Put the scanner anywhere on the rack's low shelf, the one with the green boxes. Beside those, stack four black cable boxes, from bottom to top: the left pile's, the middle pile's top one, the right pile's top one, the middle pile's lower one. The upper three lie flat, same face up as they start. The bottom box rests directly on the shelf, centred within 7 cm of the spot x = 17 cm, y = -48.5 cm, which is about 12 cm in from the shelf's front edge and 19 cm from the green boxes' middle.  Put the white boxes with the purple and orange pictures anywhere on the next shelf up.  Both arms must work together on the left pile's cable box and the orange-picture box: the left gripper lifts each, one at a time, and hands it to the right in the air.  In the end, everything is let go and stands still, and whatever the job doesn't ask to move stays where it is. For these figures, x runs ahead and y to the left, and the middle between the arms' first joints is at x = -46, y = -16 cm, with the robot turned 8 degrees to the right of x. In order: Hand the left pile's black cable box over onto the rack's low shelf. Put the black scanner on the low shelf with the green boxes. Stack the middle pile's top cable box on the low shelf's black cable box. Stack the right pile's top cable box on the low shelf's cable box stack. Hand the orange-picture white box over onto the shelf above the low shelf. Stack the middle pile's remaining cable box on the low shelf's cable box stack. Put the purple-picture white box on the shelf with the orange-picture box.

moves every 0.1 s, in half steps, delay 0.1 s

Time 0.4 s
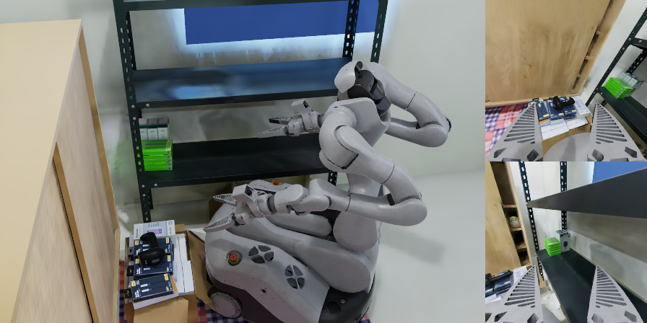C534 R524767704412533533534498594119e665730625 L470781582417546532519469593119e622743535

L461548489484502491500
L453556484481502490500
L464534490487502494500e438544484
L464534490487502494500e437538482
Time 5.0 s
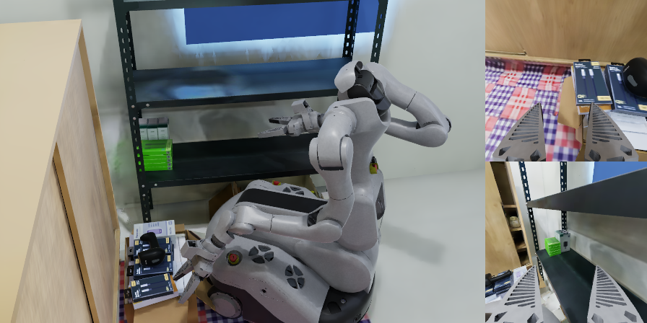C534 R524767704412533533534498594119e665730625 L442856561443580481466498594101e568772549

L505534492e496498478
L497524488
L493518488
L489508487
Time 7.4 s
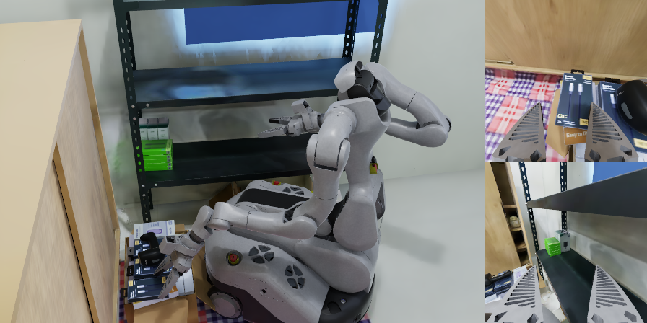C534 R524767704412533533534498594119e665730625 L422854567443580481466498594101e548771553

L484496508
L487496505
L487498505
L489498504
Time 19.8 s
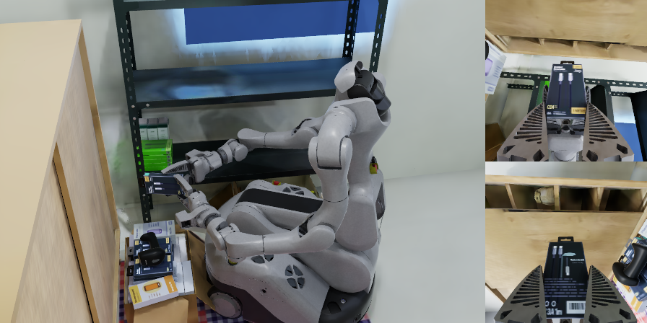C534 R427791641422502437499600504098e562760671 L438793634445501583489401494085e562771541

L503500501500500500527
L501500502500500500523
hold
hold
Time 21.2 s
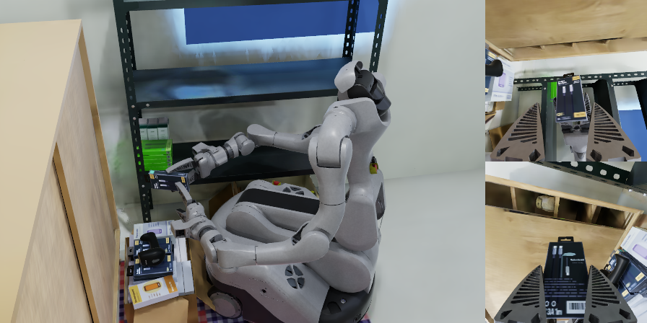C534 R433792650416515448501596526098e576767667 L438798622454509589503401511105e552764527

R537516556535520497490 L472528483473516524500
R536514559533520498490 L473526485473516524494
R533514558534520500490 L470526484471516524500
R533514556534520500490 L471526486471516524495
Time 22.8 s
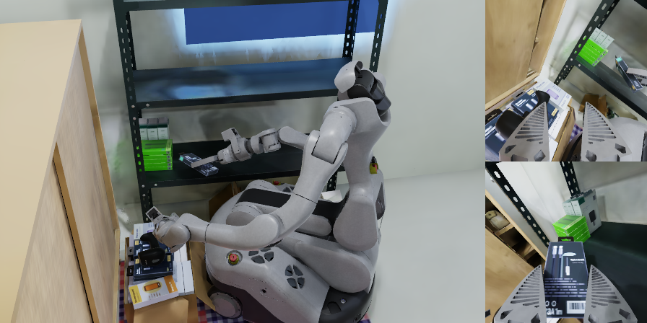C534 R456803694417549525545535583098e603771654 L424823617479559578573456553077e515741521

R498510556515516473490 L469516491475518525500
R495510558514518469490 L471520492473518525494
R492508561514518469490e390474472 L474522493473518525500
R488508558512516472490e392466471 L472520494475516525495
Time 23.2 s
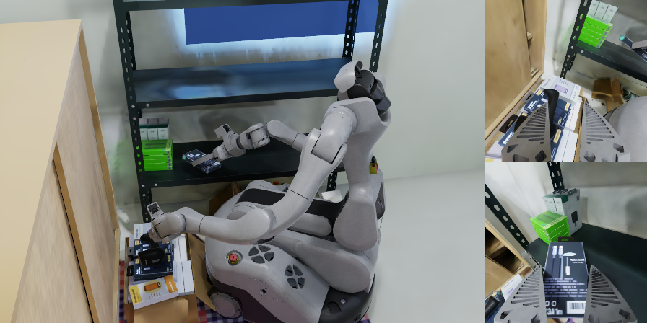C534 R457807707434562541561513578097e588769652 L420829616479570568585478549069e511739524

R487514548509516473490 L472520494475516525500
R484522541506510483490 L474516495476516522494
R480524531503504492490 L477512496479514519500
R486526529502504495490e473488502 L478506498484512515500
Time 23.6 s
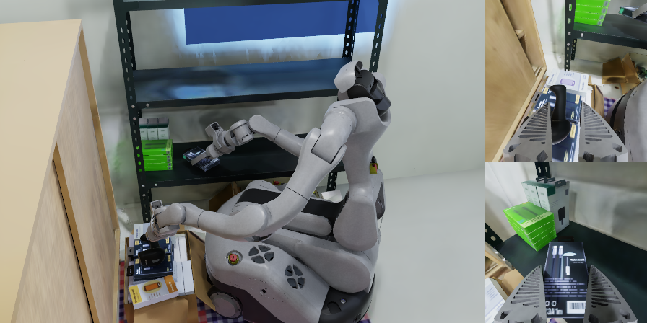C534 R455813715446569548567501574097e574764649 L417835615475577558591499541061e508737526

R491514521e480488493 L485500500491506510500
R487510505 L489496500498502505500
R490514506 L496498500
R491514510
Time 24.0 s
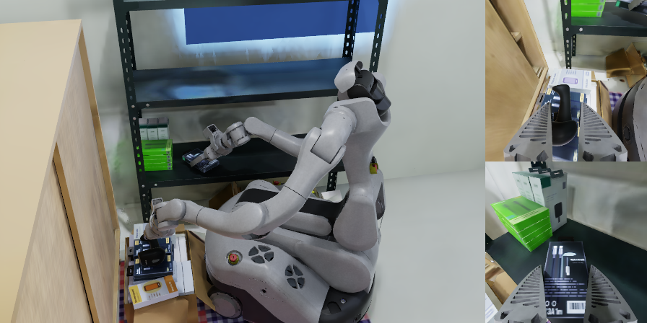C534 R453817717448570549568499574097e571763650 L416835616474578556592504538061e506736527

R494510511
R494508511
R495506510
R497504508
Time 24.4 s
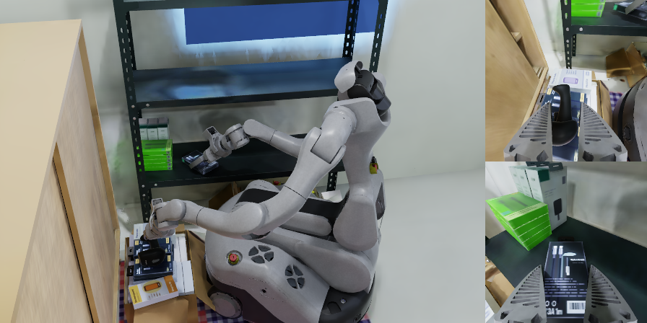C534 R453819719448570549568499573097e571763651 L415835616473578556592504538061e506736527

R495506504
R497508503
R497502503
R496498501
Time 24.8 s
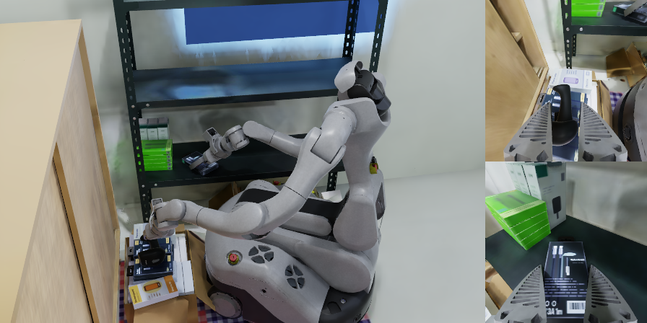C534 R452821719448570549568500573097e571763651 L415835615473578556592504538061e506736527

R496498501
R496498501
R496496501
R496496501
R496496501
R496496501
R496496501
R497496499
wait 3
R498498501500500500523 L494522511
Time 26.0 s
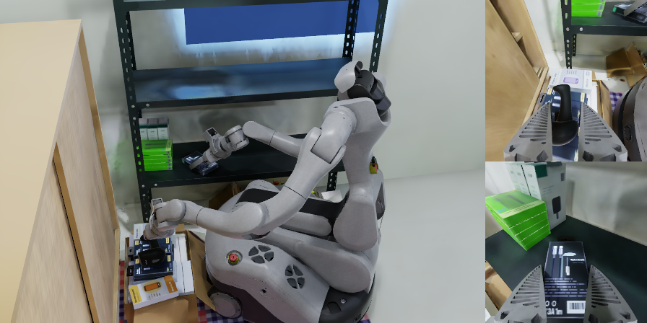C534 R452821719448570549568500573097e571763651 L415835615473578556592504538061e506737528

R498498501500500500523 L486544520500498500500
R500500500500500500522 L484548530
R502502499500500500505 L484544530501496502500
R505482496 L487534522
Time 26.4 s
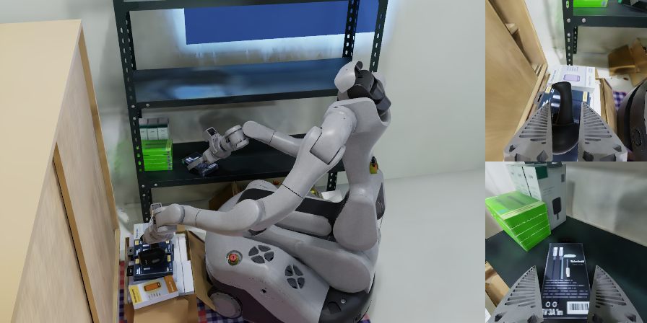C534 R452820719447569549568500573118e571763651 L413844618472579555592505539061e504738534

R508462493 L496528517
R511456489 L495526510
R510458487 L495526510
R516460475 L495526510
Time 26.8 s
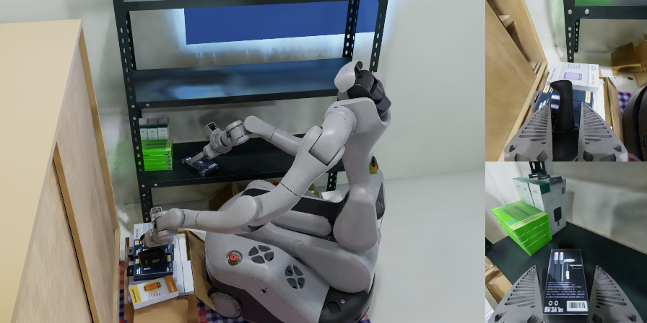C534 R453811719447569550568499573118e571763649 L412850620472579555592505540061e502740540

R518464463 L495524510
R513480467e504492466 L495514508
R514492469e507492467 L497504508
R515496466 L498498505
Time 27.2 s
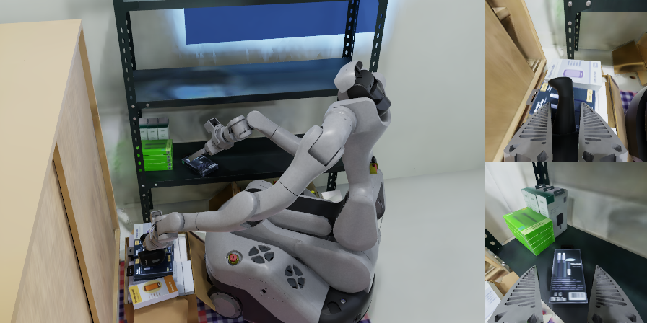C534 R456805714447569550568500573118e572761644 L412854621472579555592505540061e501740544

R514496469
R512498476
R512498480
R511500483
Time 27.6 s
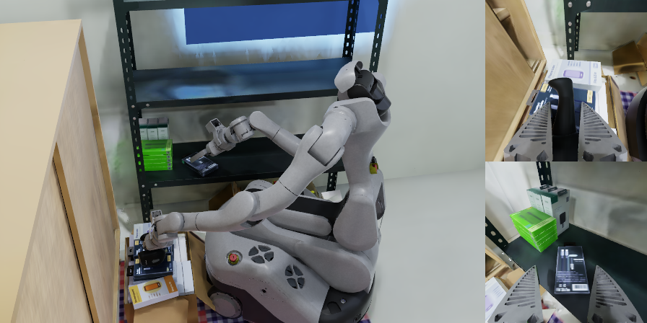C534 R457804709447569549568500573118e573761640 L412853621472579555592505540061e501740544

R510500487
R508502488
R508502488
R508500488
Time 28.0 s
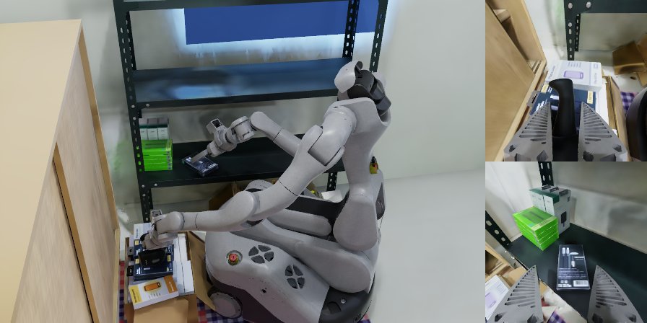C534 R458803706447569549568500573118e574760638 L411853621472578555592505540061e501740544

R507500491e502494482
R506502493e500494485
R503506490
R504506499
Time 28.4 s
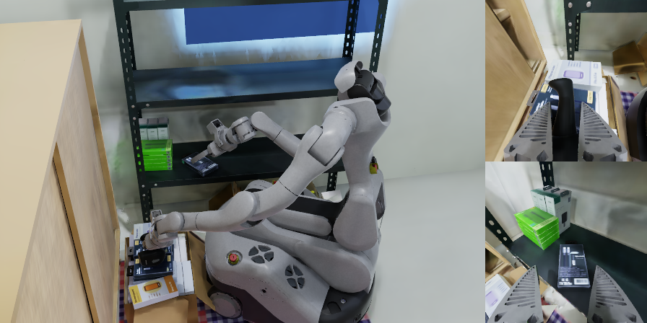C534 R459802705447569550568500573118e574760637 L411853621472579555592505540061e501740544

R504506499
R504506499
R504506499
R504506500
R504506500
R504504500
R503504501
R503504501
R503504501
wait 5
L500500500500500500460
L500500500500500500460
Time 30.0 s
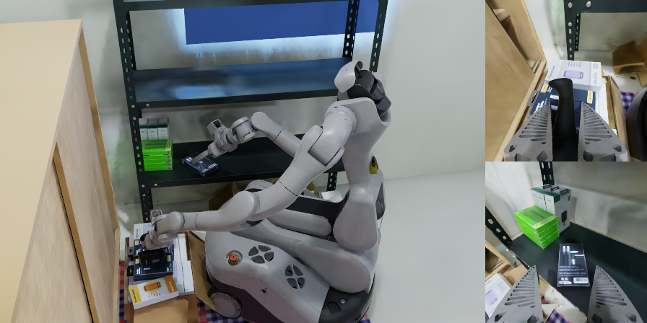C534 R459803705447569549568500573118e574760637 L411853621472578555592505540049e501740544

L500502500500500500462
L500502500500500500462
L500500500500500500462
R522480479507490512500 L500474500
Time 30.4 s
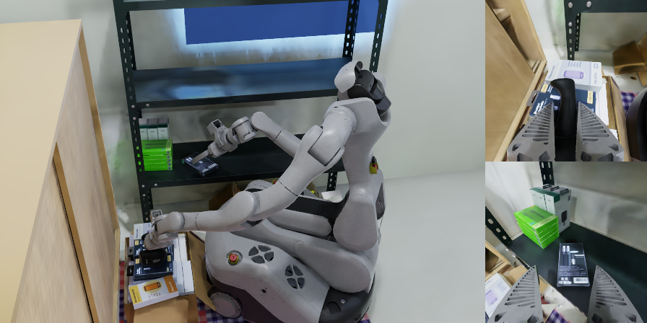C534 R459803705447569549568500573118e579761637 L411854622472578555592505540049e501740543

R545458457515480522500 L500446500
R565456451518478525500 L499432496
R571460455518480525500 L502434495
R568458454519478527500 L513434506
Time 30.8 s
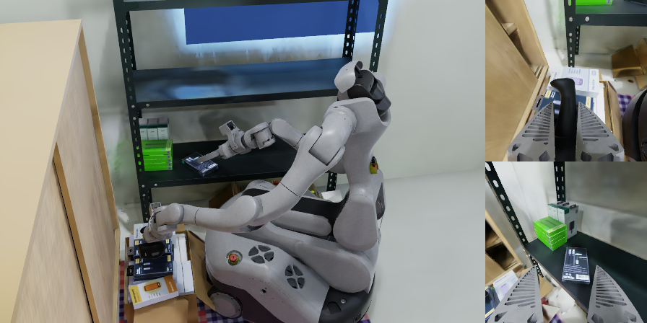C534 R468793695429553547556502583118e603767640 L411842622471578555591505540049e503739536

R567456450519478527500 L522432517502502499490
R565454451518478525500e660478541 L543432539504502500490
R560450451517478526500e645464542 L557432553507502502490
R555440453514480525500 L569434561507504502490
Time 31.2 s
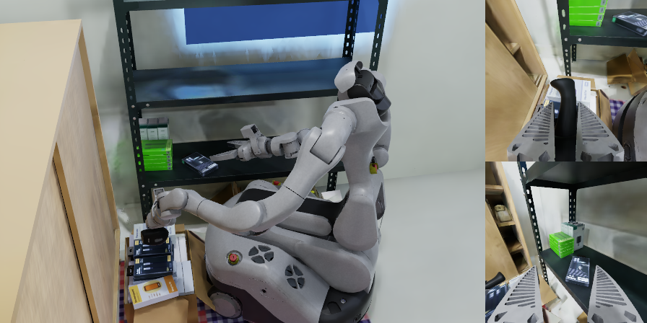C534 R480784686414532540543500590118e633766649 L418827630471576558592505539049e506739530

R550430457514482525500 L568436559507504502490
R540418465512484525500 L568436564507502502490
R535412469511484523500 L570438565507502502490
R526412483508488520500 L566452560504504500490
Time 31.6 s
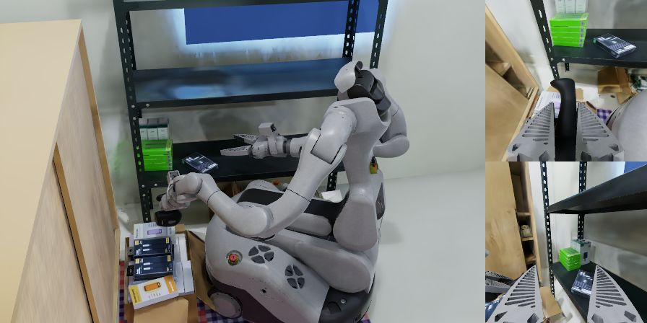C534 R489768680406514532532498595118e650759657 L431814641471573561592505538049e511742527

R517418489505492517500 L557464553504504500490e516526513
R514422492504494516500 L549468549e515528518
R513420495504494516500 L552474551504502500490
R511420496504494516500e517486504 L549476549
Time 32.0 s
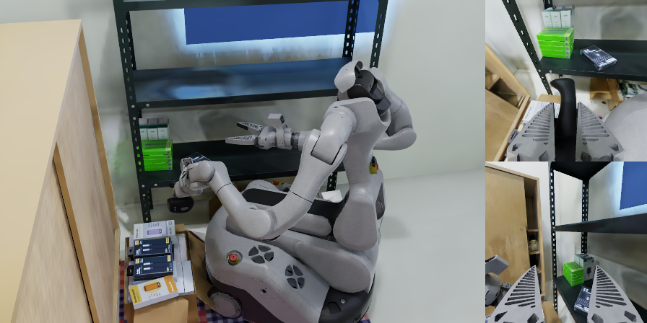C534 R492754679404503528528498596118e656754662 L442807651472572564593504537049e513746530

R509420496504496516500e515488500 L549480548503502501490
R508446499502498510500 L532486533
R508444499502496510500 L532490533503502501490
R507430497503496514500 L541490540
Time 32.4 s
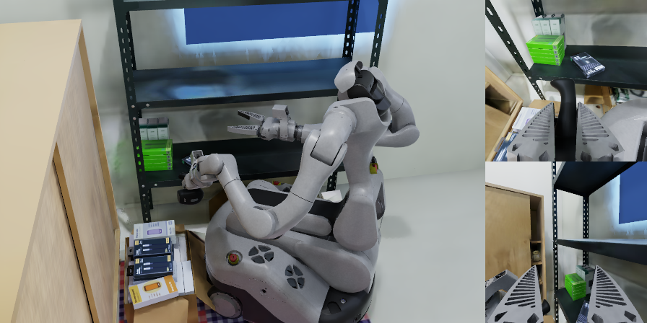C534 R494742679403495525526498597118e658752663 L449804658472571565593504536049e515750534

R509420496502494516500 L554490550503502501490
R507444497502496510500 L535492534
R509446494502496510500 L535496534
R509434496503496512500 L542498542501500502490
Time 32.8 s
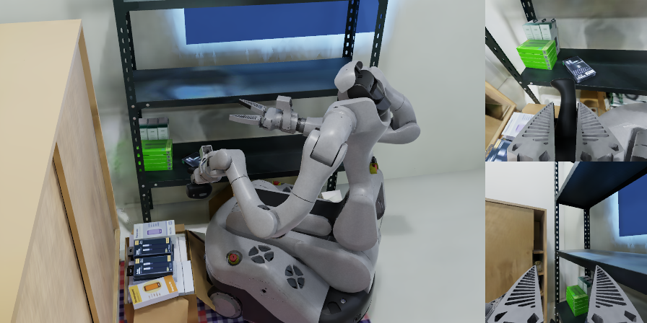C534 R495730678403487523523497597118e660751665 L457803666472570566593504536049e517753538

R510420498503496514500e504496499 L555496554503502501490e506514528
R507444497500496511500e502498493 L535496536e500506515
R508446499500496511500 L535496536
R510432498503496514500 L541494544503502501490
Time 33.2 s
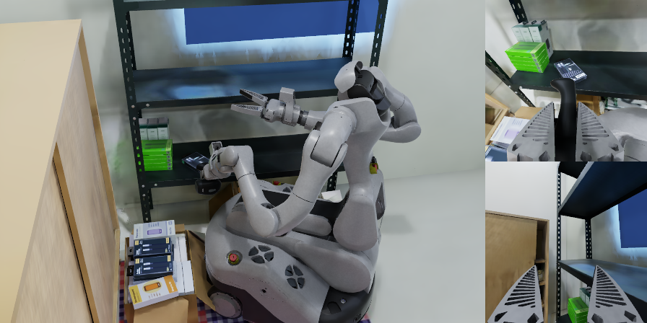C534 R497719678404479520521497598118e660751666 L465804673472570566593504536049e518756543

R511418496504496516500 L554494556
R507444497502496510500 L531496535
R507442497500496511500 L532498539
R509432496501494514500 L535500546500502500490
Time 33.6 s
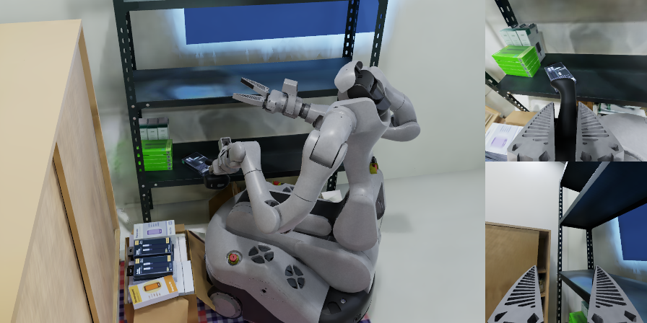C534 R498707678406472517519496598118e659751668 L473803682472569567594504535049e520759550

R510418498504494516500 L550502556
R507442497502496510500 L525498535
R505474496e494506491 L527500541
R502494499e498502490 L532504550
